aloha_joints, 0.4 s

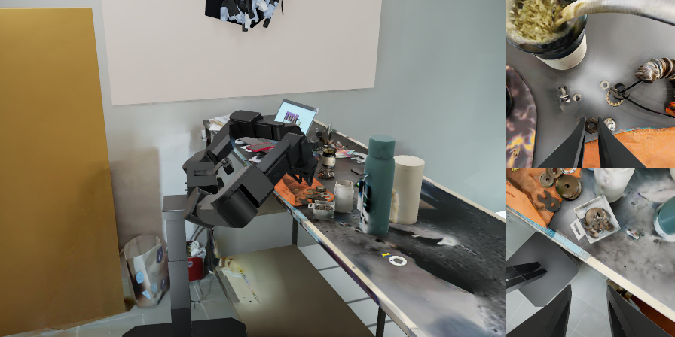R joints -152 64 115 -105 -125 2 89, 451 -277 164, 30 30 -90, 70 -71 0, 36. L joints 121 -49 -104 105 106 55 -66, 613 265 49, 52 0 -86, 1 -100 0, 12. Torso joints 120. Base. Camera 75 -1732 756, 13 93 -34, 99 -13 0
[2.107, -0.856, -1.817, 1.827, 1.848, 0.952, -1.153, 0.12, -2.657, 1.114, 2.007, -1.827, -2.183, 0.036, 1.546, 0.36, 0.120, 0.000, 0.000, 0.000]

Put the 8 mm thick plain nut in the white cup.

[2.097, -0.749, -1.741, 1.829, 1.863, 0.960, -1.155, 0.05, -2.657, 1.114, 2.007, -1.827, -2.183, 0.036, 1.546, 0.36, 0.120, 0.000, 0.000, -0.001]
